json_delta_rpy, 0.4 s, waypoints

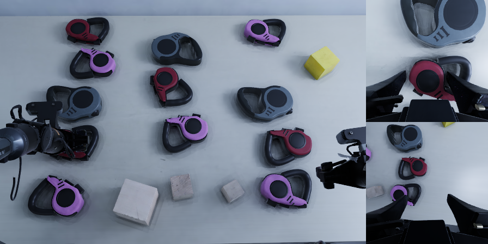R 203 -365 129, 33 7 -94, 13 -99 -2, 98. L 301 305 24, 27 6 -96, 8 -100 -4, 96. Camera 1 5 851, 40 -2 -92, 0 -100 2

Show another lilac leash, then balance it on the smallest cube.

{"right": {"position": {"x": -0.2, "y": -0.1, "z": 0.2}, "grip": 1.00}, "left": {"position": {"x": 1.6, "y": -0.9, "z": 0.9}, "rotation": {"roll": 0.0, "pitch": 0.1, "yaw": -0.2}, "grip": 1.00}}
